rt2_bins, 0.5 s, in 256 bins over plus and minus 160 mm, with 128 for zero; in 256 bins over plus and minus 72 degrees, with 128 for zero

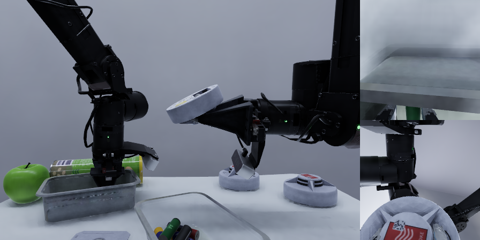R 344 -58 174, 9 100 3, -98 9 -19, 44. L 417 138 18, 16 10 -98, -93 -32 -18, 20. Camera -46 -30 183, 100 3 -4, 3 -100 -2

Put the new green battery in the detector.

0 128 128 128 128 128 128 255 128 127 136 128 128 128 255
